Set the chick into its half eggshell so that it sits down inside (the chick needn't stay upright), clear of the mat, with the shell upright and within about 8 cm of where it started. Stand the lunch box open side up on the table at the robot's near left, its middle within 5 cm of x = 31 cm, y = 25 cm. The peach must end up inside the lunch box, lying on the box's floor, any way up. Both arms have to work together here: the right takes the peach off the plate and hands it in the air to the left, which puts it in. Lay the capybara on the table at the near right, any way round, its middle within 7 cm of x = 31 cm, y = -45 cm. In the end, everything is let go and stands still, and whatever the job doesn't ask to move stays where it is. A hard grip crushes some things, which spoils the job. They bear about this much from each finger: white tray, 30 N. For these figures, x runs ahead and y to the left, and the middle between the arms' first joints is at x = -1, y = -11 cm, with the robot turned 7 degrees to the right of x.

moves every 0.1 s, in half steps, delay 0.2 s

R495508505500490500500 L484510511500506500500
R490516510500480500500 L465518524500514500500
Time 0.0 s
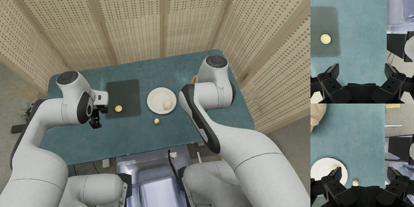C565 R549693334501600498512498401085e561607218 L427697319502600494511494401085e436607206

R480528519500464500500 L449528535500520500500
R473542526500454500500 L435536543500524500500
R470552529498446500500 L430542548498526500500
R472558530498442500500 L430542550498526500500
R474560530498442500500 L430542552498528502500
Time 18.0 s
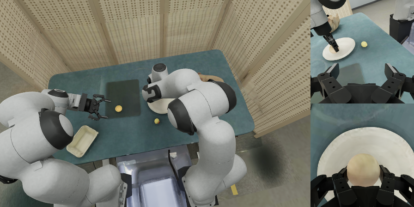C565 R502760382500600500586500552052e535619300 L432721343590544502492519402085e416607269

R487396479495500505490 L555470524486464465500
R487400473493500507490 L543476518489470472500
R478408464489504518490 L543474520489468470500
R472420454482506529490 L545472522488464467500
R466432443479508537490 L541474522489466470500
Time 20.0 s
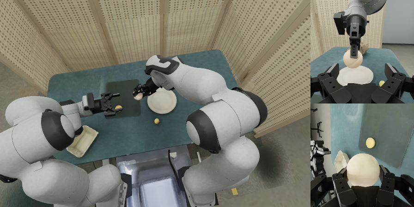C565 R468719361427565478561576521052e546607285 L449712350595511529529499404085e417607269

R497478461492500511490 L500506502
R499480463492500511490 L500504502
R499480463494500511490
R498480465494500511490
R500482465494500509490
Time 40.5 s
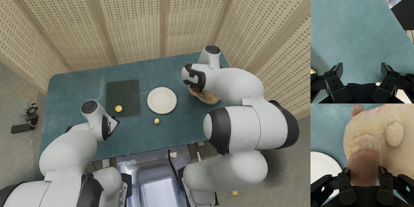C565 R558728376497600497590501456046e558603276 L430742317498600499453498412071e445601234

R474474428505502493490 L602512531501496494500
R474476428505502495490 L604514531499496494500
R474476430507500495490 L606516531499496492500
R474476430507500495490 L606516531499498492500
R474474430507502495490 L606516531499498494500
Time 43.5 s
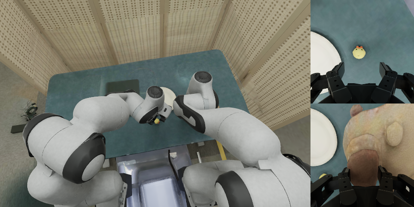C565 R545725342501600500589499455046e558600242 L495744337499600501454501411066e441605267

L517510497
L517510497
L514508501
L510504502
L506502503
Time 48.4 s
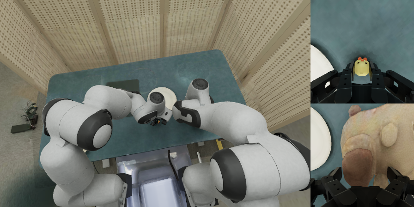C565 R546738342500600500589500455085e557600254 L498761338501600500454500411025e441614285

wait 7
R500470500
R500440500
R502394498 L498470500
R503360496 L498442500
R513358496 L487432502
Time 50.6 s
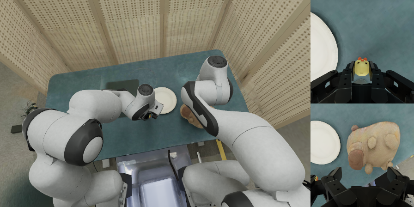C565 R552703345499600502589501455085e561603230 L481751344499600500454499411025e436608274

R506500491 L438494519
R505498495 L438494519
R505498497 L439494521
L439496521
L439496523
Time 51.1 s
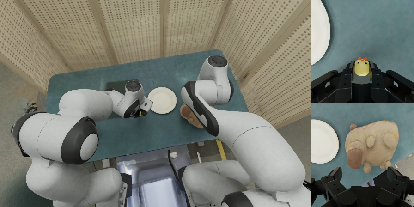C565 R553703344500600500589500455085e561603230 L467751348498600499454499411025e433607273

L439496523
L439496523
L440498526
L442498530
L443500532
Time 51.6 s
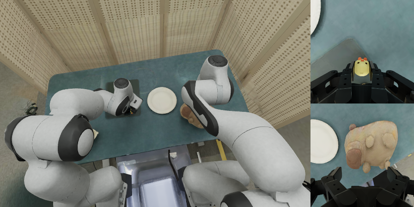C565 R553703344500600500590500455085e560603230 L452751351498600499454498411025e429607273

L445502537503500494490
L466504530503500494490
L472508530501502494490
L481512529501502492490
L480514531501502492490
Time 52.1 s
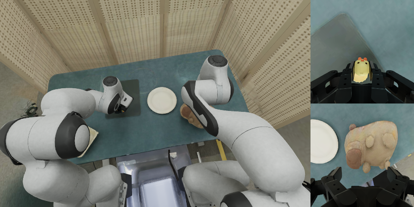C565 R553702344500600500590500455085e560603230 L439750354497600499455498411025e426607273

L484514530501502492490
L489514528501502494490
L493512527501504494490
L495512526501504494490
L495512526501504494490
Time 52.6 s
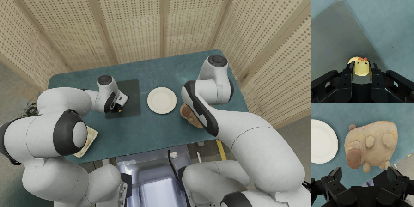C565 R553702344500600500590500455085e560603230 L434751356498600499455498410025e424608274

L493512525501502494490
L493512525
L496512524
L502510523503504496490
L507510519503504496490
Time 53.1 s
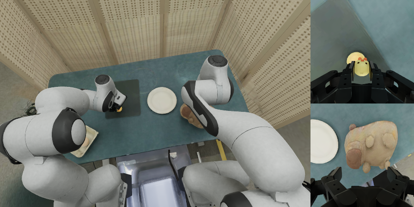C565 R553702344500600500590500455085e560603230 L431752357499600499456499410025e423608275

L509510520503504496490
L511508520503504496490
L511508520503504496490
L511508518
L510508514
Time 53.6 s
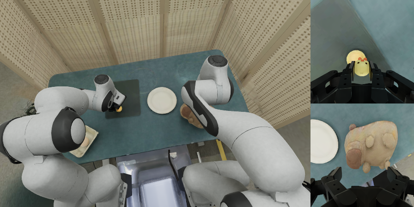C565 R553702344500600500590500455085e560603230 L430752358499600499455499411025e422609276

L508506510
L506502503
L504498501
L502496498
L500496498
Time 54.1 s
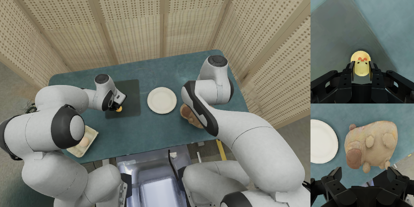C565 R553702344500600500590500455085e560603230 L431754360500600500454500411025e421610278

L500496498
L498496498
L498496498
L498496498
L498496498
L498496498
L498496498
L500506500
L500516500
L500524500
L502532502
L502536502
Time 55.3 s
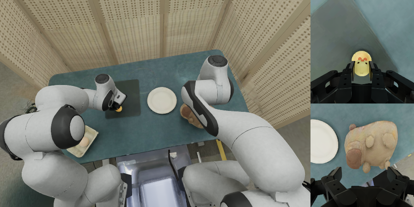C565 R553702344500600500590500455085e560603230 L431753360500600501453500412025e421610278

L504540501
L504532503
L504526503
L503518505
L503516507
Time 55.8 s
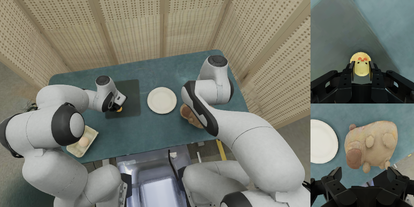C565 R553702344500600500590500455085e560603230 L431757360500600500452500412025e420612280

L503514507498496500525
L503514507498496500525
L503512505498496500525
L501510504500496500517
L500506502500498500508
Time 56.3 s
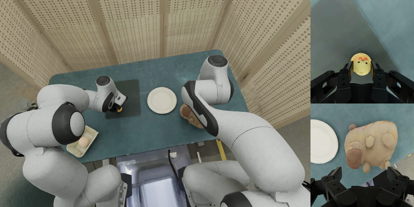C565 R553702344500600500589500455085e560603230 L432758360500600500453500412041e420612281

hold
hold
hold
hold
hold
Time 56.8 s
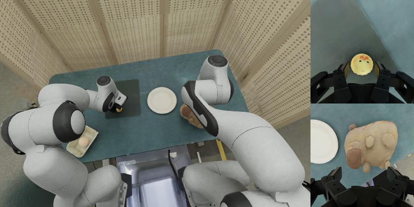C565 R553703344500600500589500455085e560603230 L432759361500600500454500411049e420612281

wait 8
L500478498
L500460498
L500428498
L499404492
L499376486
L495354481
L496364477494502499500
L498380477494504499500
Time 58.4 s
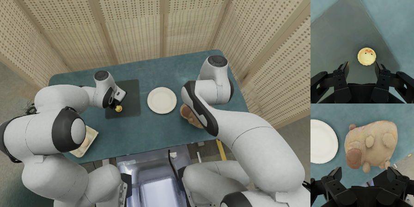C565 R553703344500600500589500455085e560603230 L432744363500600502455502411049e424608273

L500424478494504499500
L504462480494504497500
L507488483493502495500
L507502483493502493500
L507504483493502493500
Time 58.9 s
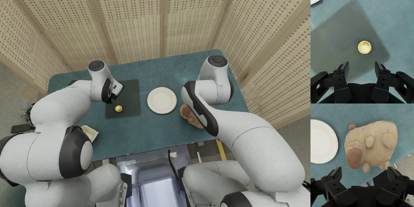C565 R553703344500600500589500455085e560603230 L431728363497600503455502411049e432603261

L507504483493502495500
L506504487495502495500
L506502491
L503500496
hold
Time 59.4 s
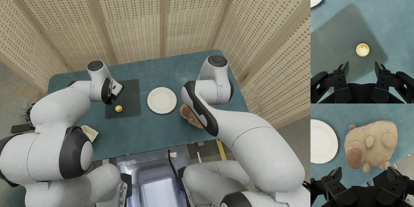C565 R553703344500600500589500455085e560603230 L432729361500600501454501411049e432602261

hold
hold
hold
hold
hold
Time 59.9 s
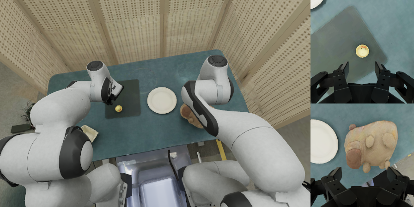C565 R553703344500600500589500455085e560603230 L432729361501600500454501411049e432602261

hold
hold
hold
hold
hold
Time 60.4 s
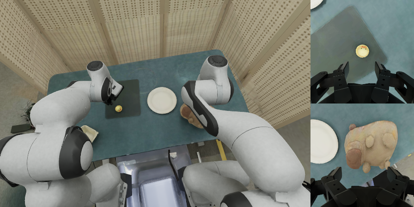C565 R553703344500600500589500455085e560603230 L432729361501600500454501411049e432602261

hold
hold
hold
hold
hold
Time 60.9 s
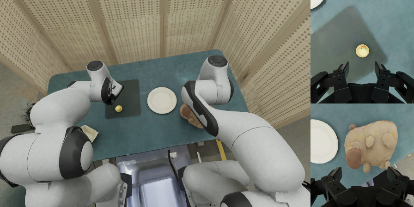C565 R553703344500600500589500455085e560603230 L432729361501600500454501411049e432602260

done
